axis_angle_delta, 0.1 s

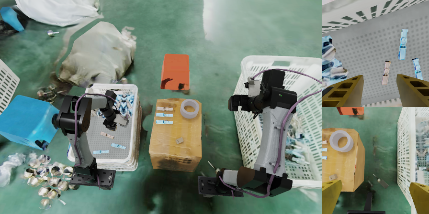R 275 -354 610, 46 0 -89, 0 -100 -1, 94. L 310 263 271, -3 -14 -99, -98 18 1, 45. Camera -152 -22 1252, 52 2 -85, 7 -100 1

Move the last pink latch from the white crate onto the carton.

right position: 0.0 0.0 0.0
left position: -0.4 2.9 -2.1; rotation: 0.59 -0.20 -0.78 3.4; gripper: 4.6
